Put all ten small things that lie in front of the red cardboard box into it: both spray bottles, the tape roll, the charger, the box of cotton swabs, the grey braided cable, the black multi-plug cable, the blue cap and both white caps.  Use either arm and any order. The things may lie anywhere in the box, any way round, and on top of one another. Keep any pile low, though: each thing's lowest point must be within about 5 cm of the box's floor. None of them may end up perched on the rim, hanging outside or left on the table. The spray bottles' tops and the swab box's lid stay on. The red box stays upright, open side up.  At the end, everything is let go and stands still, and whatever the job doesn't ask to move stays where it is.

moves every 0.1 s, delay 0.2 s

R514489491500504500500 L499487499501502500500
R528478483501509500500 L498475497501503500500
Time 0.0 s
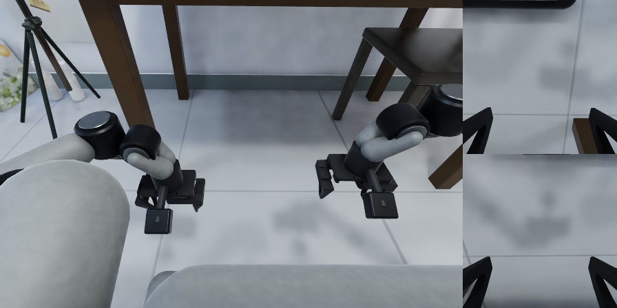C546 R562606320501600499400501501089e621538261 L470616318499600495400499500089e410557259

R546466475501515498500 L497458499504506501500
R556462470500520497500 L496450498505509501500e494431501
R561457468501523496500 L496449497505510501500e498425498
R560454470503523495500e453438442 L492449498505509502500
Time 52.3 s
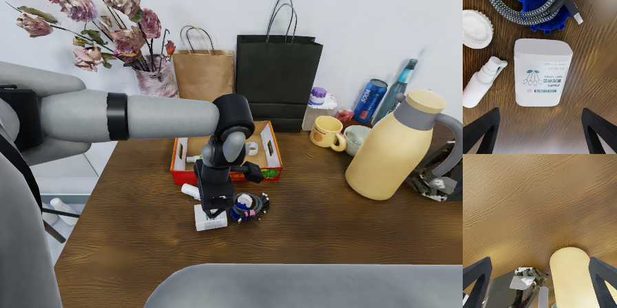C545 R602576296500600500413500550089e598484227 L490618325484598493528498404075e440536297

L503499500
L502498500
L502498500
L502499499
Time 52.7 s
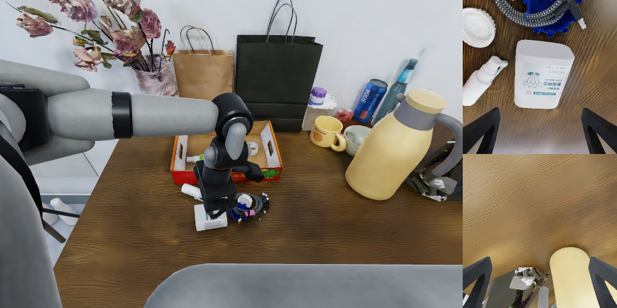C545 R602576296500600500413500550089e598484227 L490619325484598494532499405075e441536298

L502499499
hold
hold
hold
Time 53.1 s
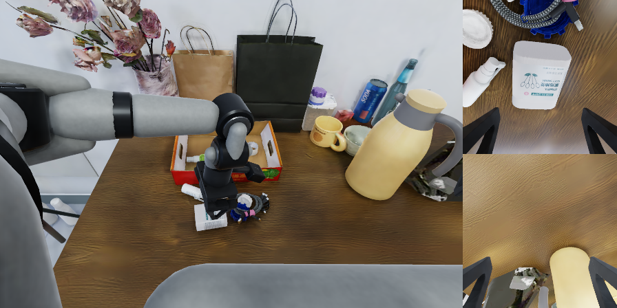C545 R602576296500600500413500550089e598484227 L491619324484598493532498405075e442535298

hold
L509510500500515499507
L519520500500529499507
L514528497499527500505
L504528503501516500500
L495525505502505500500
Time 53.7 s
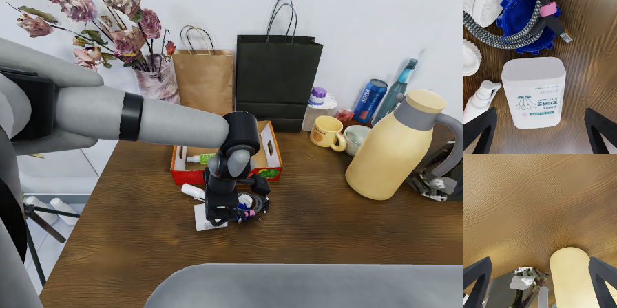C545 R602576296500600500413500550089e598484227 L494625323483599496509498400081e446532299

L494522496
L501512496499501499460e503504502
L500505499500501500460e503499501
L500501498499500500460
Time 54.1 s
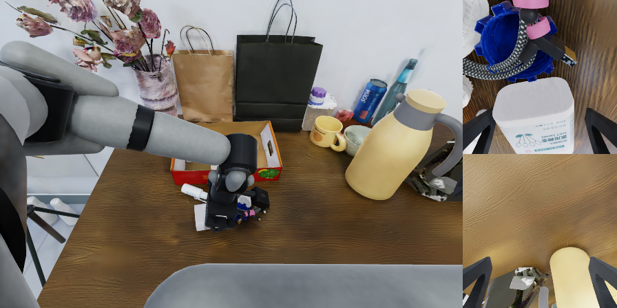C545 R602576296500600500413500550089e598484227 L494634325483599499501499400075e448533301

L500499500500500500460
L499499500500500500460
L500499499499500500460
L502485500
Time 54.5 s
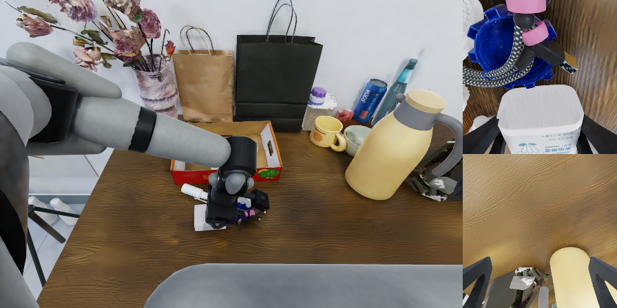C545 R602576296500600500413500550089e598484227 L494635325483599499500499400057e449533301

L505471500
L508458500
L507453502
L503469503
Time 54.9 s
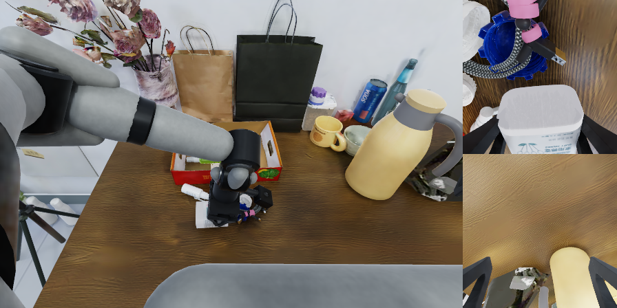C545 R602576296500600500413500550089e598484227 L496628324483599498499498400057e450529300

L500488501
L498500498
L498501497
L498501497
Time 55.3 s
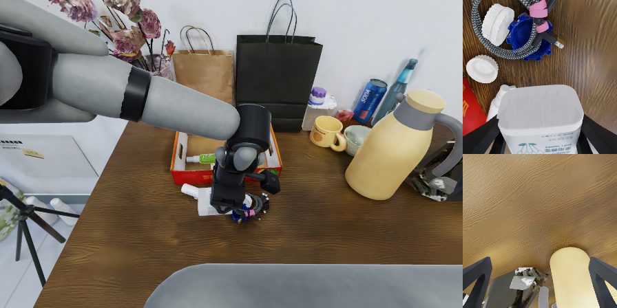C545 R602576296500600500413500550089e598484227 L498618326484599500499500400057e450521299

L498501497
L498500498
hold
hold
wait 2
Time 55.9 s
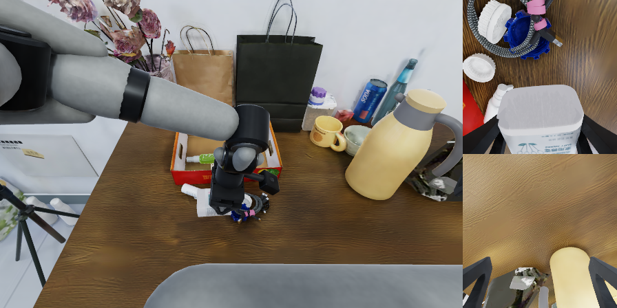C545 R602576296500600500413500550089e598484227 L497618325483599499500499400056e450520298

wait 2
L498487515501509500490
L496476529501518501490
L489473556505531501490
L485481570506539501490
L479491566505542502490
L479496560503541502490
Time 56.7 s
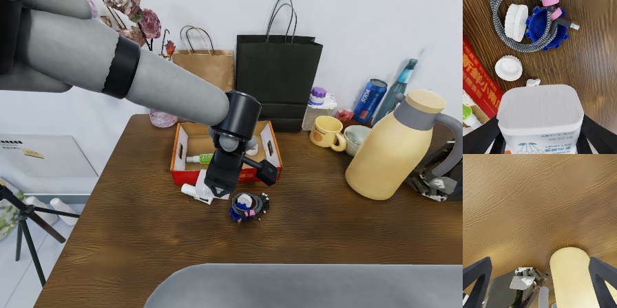C545 R602576296500600500413500550089e598484227 L496613337485599504468499405056e452510295

L480498557502541502490
L480498558503541502490e496519510
L484504559502542500490e502531519
L487508562502542499490
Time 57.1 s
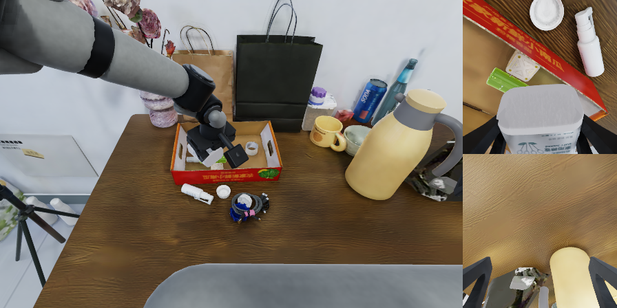C545 R602576296500600500413500550089e598484227 L487611361487598516420499440056e452509294

L487525551501531500490
L498539538499522500490
L510546520498512499490
L514544508498505498490
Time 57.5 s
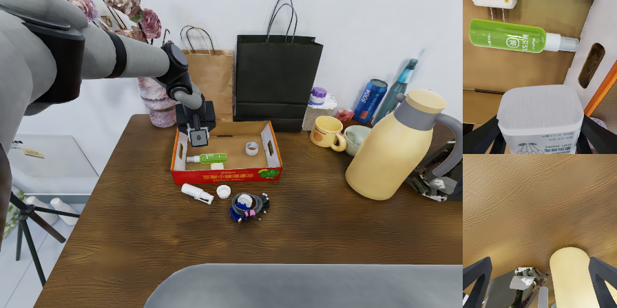C545 R602576296500600500413500550089e598484227 L478615386495597524401499485056e458523303

L514532503498503497490
L509522503e518519506
L505510499500501499517e503508502
L500504496500501500517
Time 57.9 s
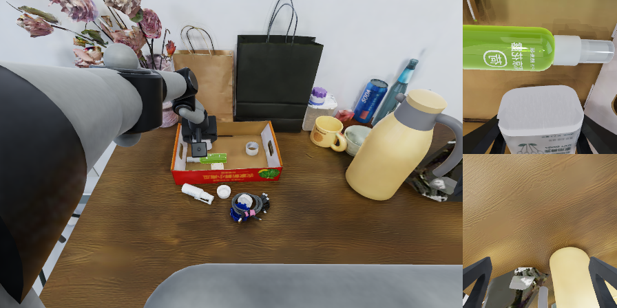C545 R602576296500600500413500550089e598484227 L480630390498597523400500491056e471537309

L499498499500501500516
L497493504
L500495503
L502496501
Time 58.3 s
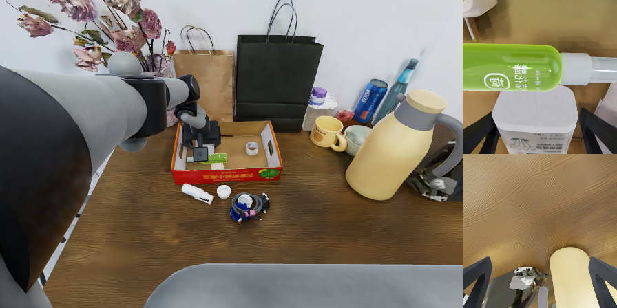C545 R602576296500600500413500550089e598484227 L481633389498598521400500493071e472539309

L501497501
L502496501
L502497501
L500498501
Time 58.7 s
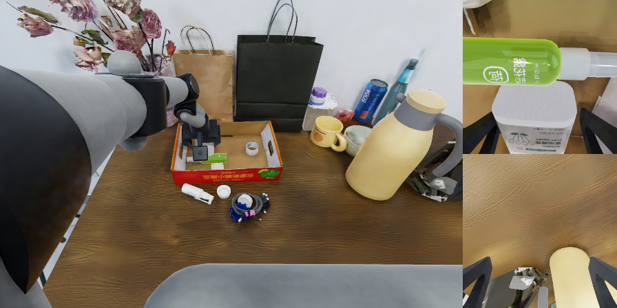C545 R602576296500600500413500550089e598484227 L481633389499598522400500492072e472539309

L501499500
hold
hold
L497480497
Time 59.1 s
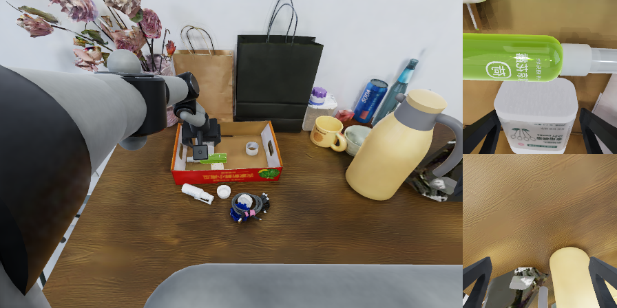C545 R602576296500600500413500550089e598484227 L481632390499597522400501493072e471538309

L495461493
L496448486502490499500
L494463487503487499500
L497467470500483497500
L507478456500470493482
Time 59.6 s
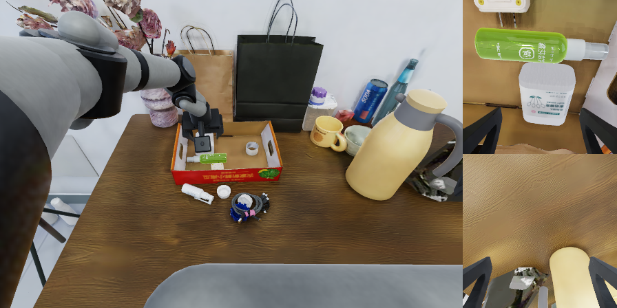C545 R602576296500600500413500550089e598484227 L484619385501597523401504488072e461527305

L517482444500460490482
L514489449501457490490e467480471
L512496449500457490500e473493479
L512501448500456488500
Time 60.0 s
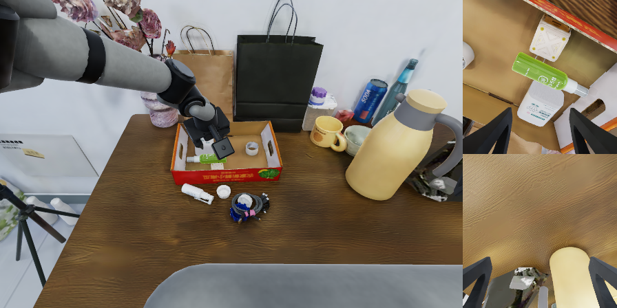C545 R602576296500600500413500550089e598484227 L490611368502597525416516448052e448514295

L517501447500457488500
L520508450500464489500
L520514454500470490500
L511523473499483494500
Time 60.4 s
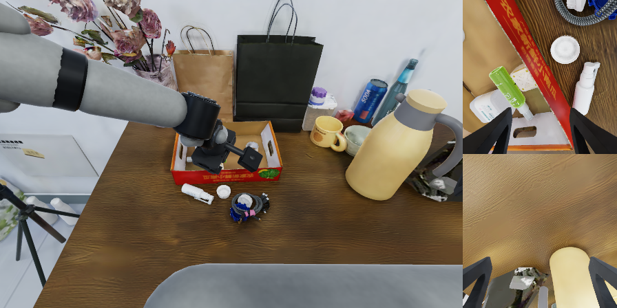C545 R602576296500600500413500550089e598484227 L495611348501596528464527410053e441514290

L505528489497495498500
L500517502
L503505501e499509502
L504500499e498506500
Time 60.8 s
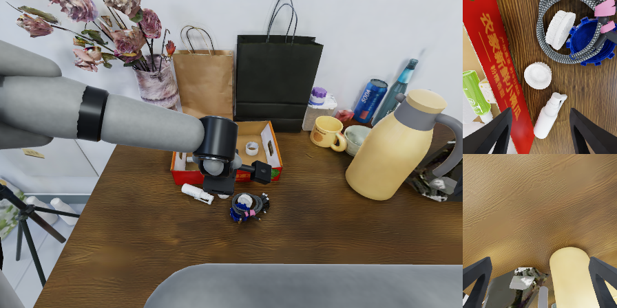C545 R602576296500600500413500550089e598484227 L497618340501596528487528405053e439525293

L503501497
hold
hold
hold
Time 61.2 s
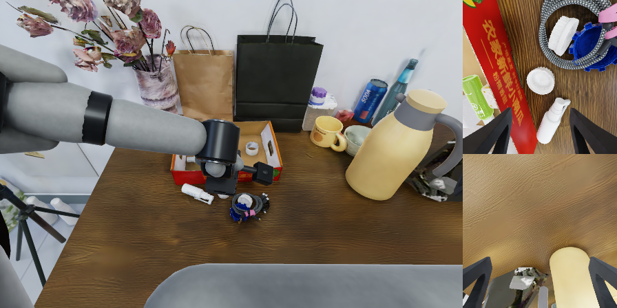C545 R602576296500600500413500550089e598484227 L499619340502596529485529405053e439526294

hold
hold
hold
hold
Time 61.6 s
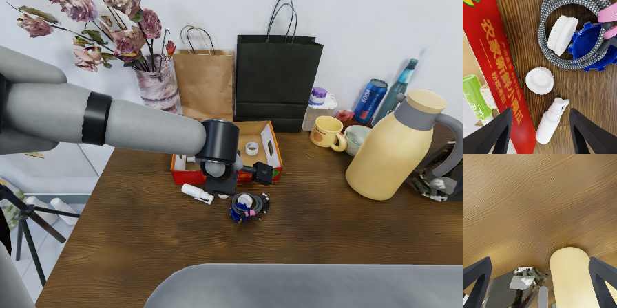C545 R602576296500600500413500550089e598484227 L499619340502596528486528405053e438526293

L483496499498502500487
L465494498497504501487
L448492500497504503493
L447493500496505503500
L463501503497503502500
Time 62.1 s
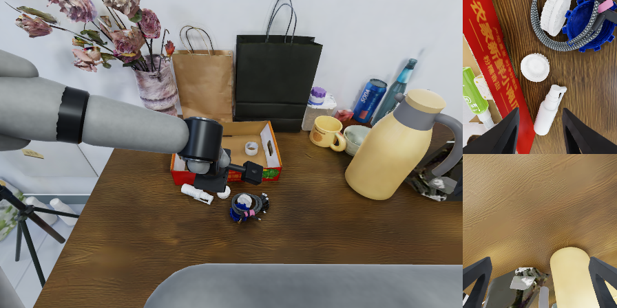C545 R602576296500600500413500550089e598484227 L491618339503597525482525405039e435522289

L476509506
L493509502
L499507497
L500503499
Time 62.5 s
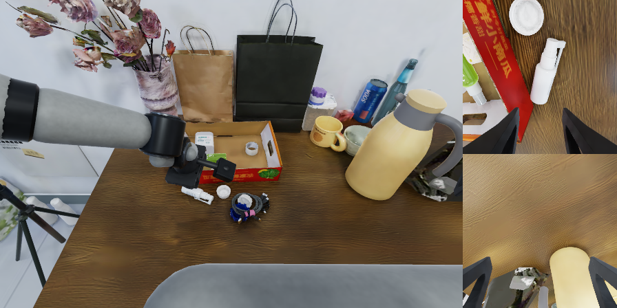C545 R602576296500600500413500550089e598484227 L478618341501598522479522405039e431517282

hold
hold
hold
hold
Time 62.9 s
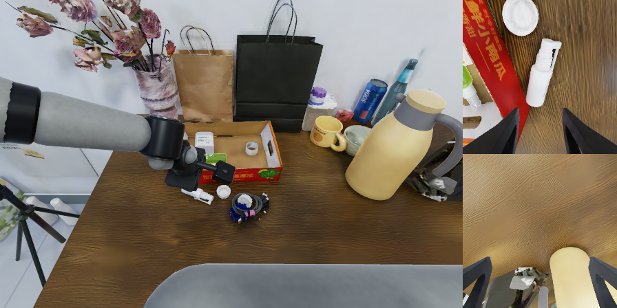C545 R602576296500600500413500550089e598484227 L478620340501598521478521405039e431517282

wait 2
L502513502500502500500
L504526503500504500500
L503534503
L503532503
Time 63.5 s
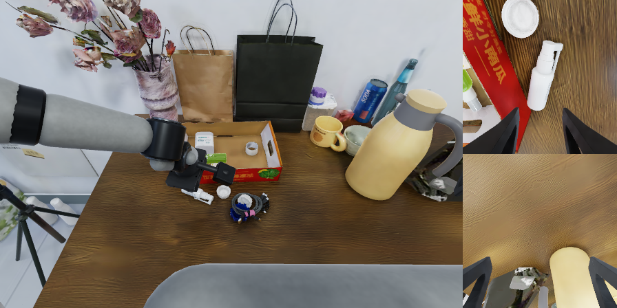C545 R602576296500600500413500550089e598484227 L478623341501598521477521405039e431519284

L502523505
L503515504
L502507501500500500460
L502503500500500500460
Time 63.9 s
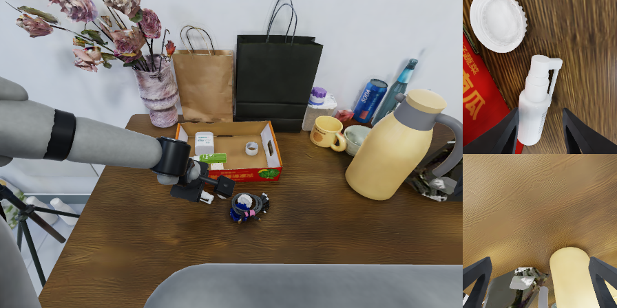C545 R602576296500600500413500550089e598484227 L478634343501598521475520405040e433527288

L501496502501500500469e498503500
L501495502501499500470
L502497500500499499471
L498497501
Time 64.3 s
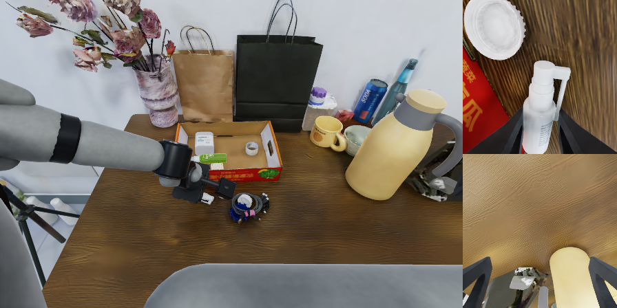C545 R602576296500600500413500550089e598484227 L479636343502598521473521406030e433528289

L498482498
L498468495
L498455494
L495450495
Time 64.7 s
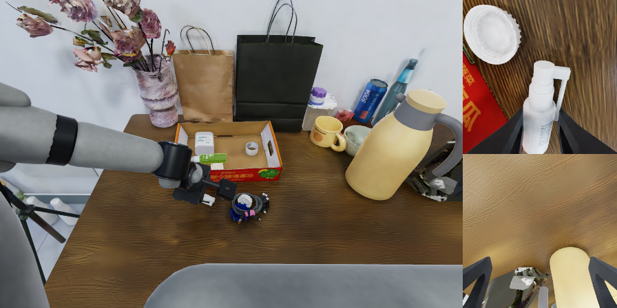C545 R602576296500600500413500550089e598484227 L480633341503598521473521406030e432527287

L495468496
L495487499
L496498498
L497499498
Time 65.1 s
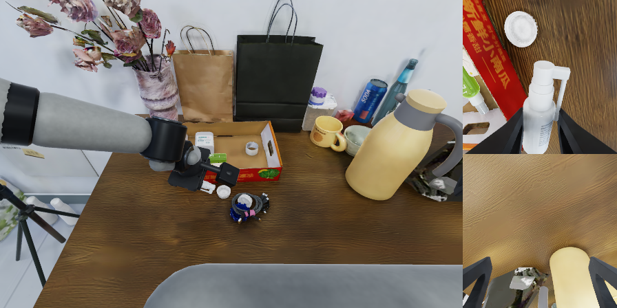C545 R602576296500600500413500550089e598484227 L481618340503597523473523407030e430517282

L497499498
L497499498
L498499499
L498499500
hold
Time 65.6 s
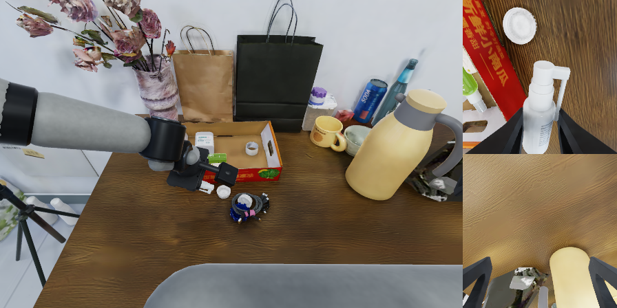C545 R602576296500600500413500550089e598484227 L480618340503597522474522406030e430517281

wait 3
L510487508499498500490
L520476516498496500490
L538476536499494500490
L548484549499492500490
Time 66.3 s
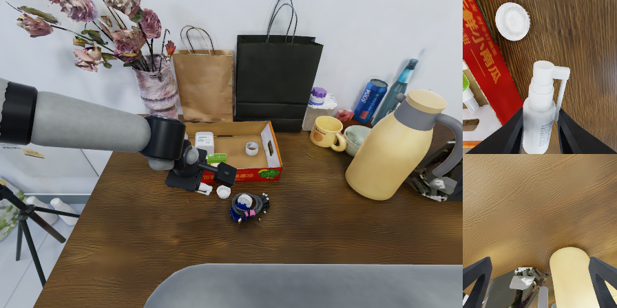C545 R602576296500600500413500550089e598484227 L480618339501598518478518404030e432517283

L553495549497491500490
L555504542494491499490
L554508543494491499490
L554509545496491499490
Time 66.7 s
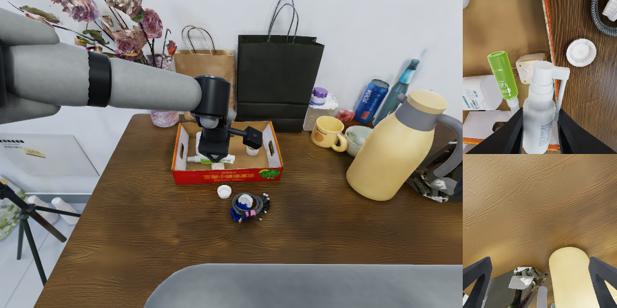C545 R602576296500600500413500550089e598484227 L495611358497599516491516402030e445522296

L543524536497494500490e553535523
L534536526498498500490e544539515
L518544510
L509541503
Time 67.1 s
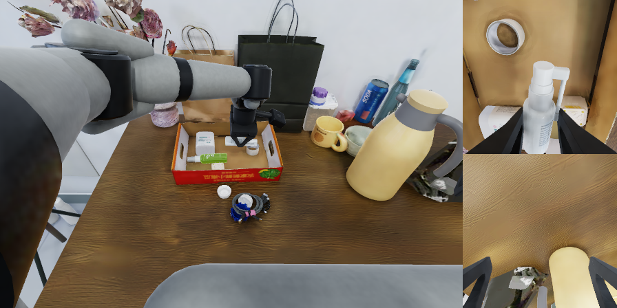C545 R603576296500600500413500550089e598484227 L511616376496599511504511401030e465532308

L506528502
L505518505
L504507504502501499517
L504501503502501499517
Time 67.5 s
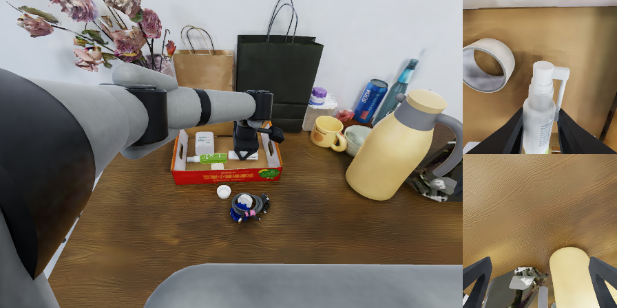C545 R603576296500600500413500550089e598484227 L512632376495600507505507400030e472543309

L503498503502501499516
L504498503
L503498503
L502498503
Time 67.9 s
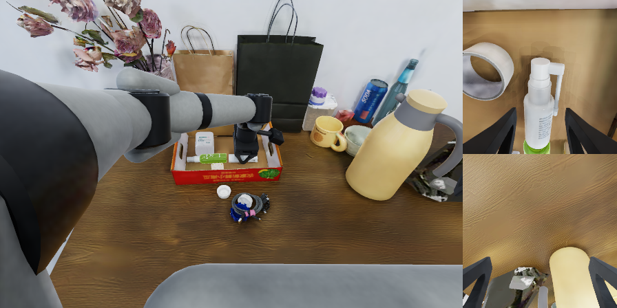C545 R603576296500600500413500550089e598484227 L512633377495600507504507400045e472544309

L502498504
L502499502
hold
hold
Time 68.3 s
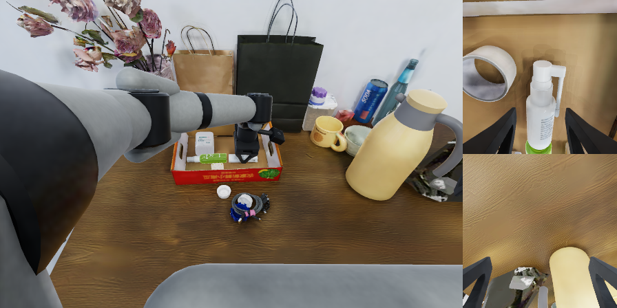C545 R603576296500600500413500550089e598484227 L513633377496600508504508400045e472544309

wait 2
L501480499
L501461498
L493451487500512502500
L485454474500524504500
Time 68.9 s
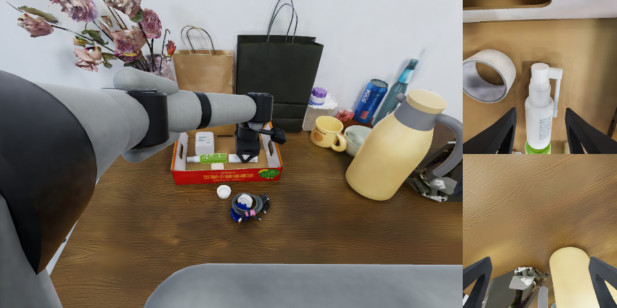C545 R603576296500600500413500550089e598484227 L514630377497600509503509400045e470542309

L478473463498535505509
L476485463498539506509
L474492466499541507506
L476494469499542506500e468479478
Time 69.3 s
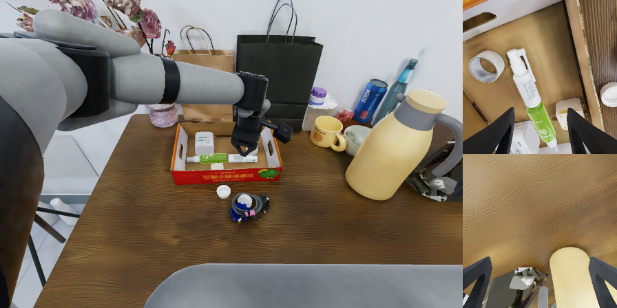C545 R603576296500600500413500550089e598484227 L513615366498599510464509407050e458527304

L477495471500542506500e472483479
L475498468499541506500
L475504466499539506500
L477505468500538505500
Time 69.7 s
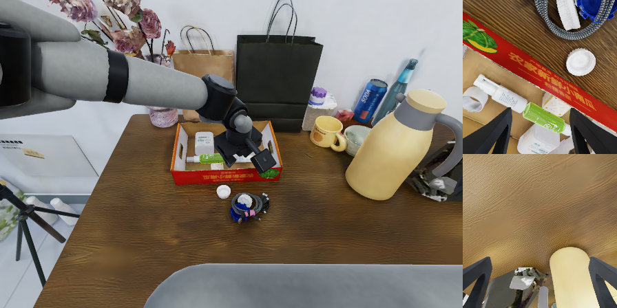C545 R602576296500600500413500550089e598484227 L506614353497599511416504445053e447519297

L485514480500522503500
L492519494500506501500e495512502
L497513501e497512503
L497507499
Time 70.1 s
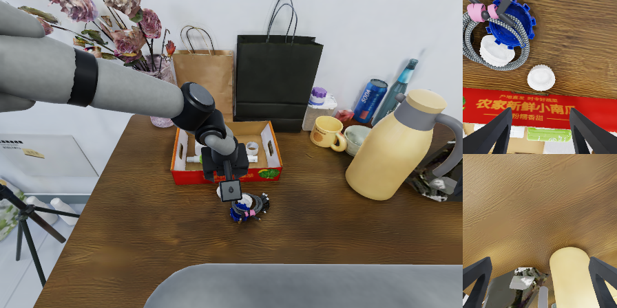C545 R602576296500600500413500550089e598484227 L499618343497599512401499485053e442516292

L496500502
L496499503
L496499502
L496499502
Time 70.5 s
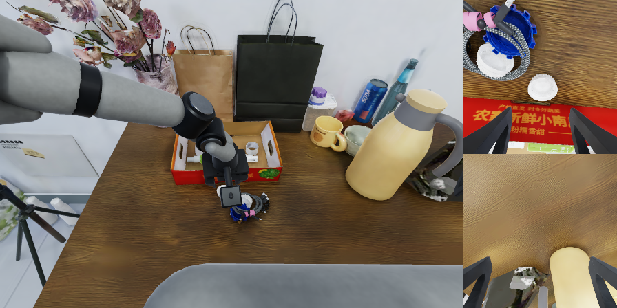C545 R602576296500600500413500550089e598484227 L500621342498599511401500485053e442519293

L497499502
L497499502
L498499501
hold
hold
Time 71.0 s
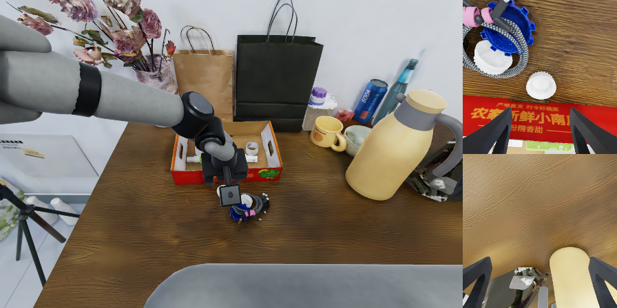C545 R602576296500600500413500550089e598484227 L499621342498599511401499484053e442519293

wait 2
L499513502503500500500
L497527503506500501500
L499536500
L503538495
L506526500
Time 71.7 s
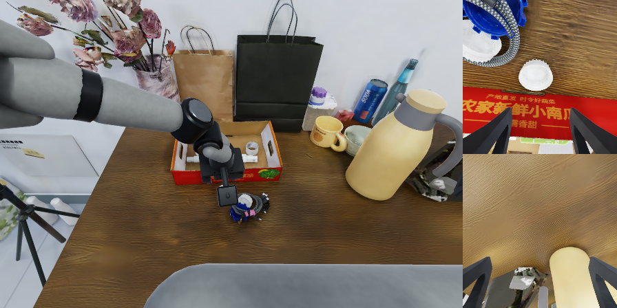C545 R602576296500600500413500550089e598484227 L497625346495598518402498482053e442521294

L505519500
L505511498499501498460
L504506497499501499460
L501505495498501500460
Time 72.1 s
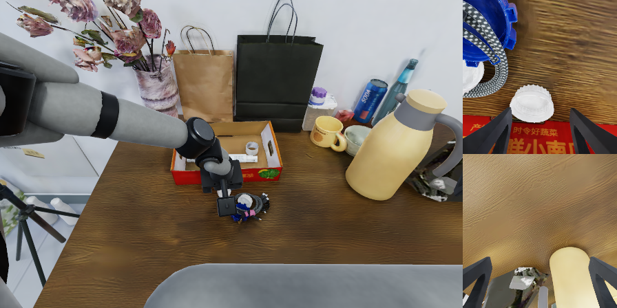C545 R602576296500600500413500550089e598484227 L497634347496598518401499483047e443527296

L502505494498501500480
L503503496e498505500
L503503496
L502504494
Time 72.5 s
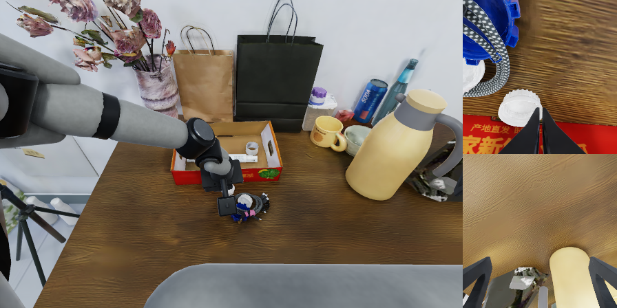C545 R602576296500600500413500550089e598484227 L497635347496598518401499483002e443528297

L501488492
L501474489
L500459492
L497448501
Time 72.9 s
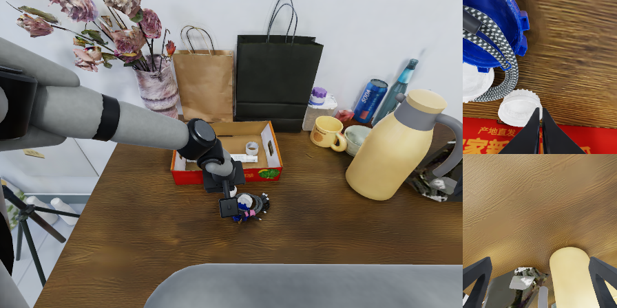C545 R602576296500600500413500550089e598484227 L499634344497599516401500484002e443527296

L497465502
L499483506e494494494
L500494505
L499496502
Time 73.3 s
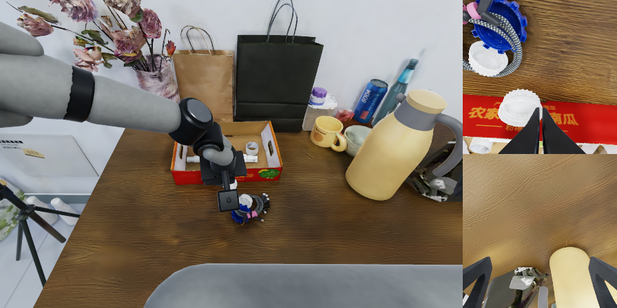C545 R602576296500600500413500550089e598484227 L498621342497599516401499484002e440519292

L500496503
L500495504
L500495504
L500497502
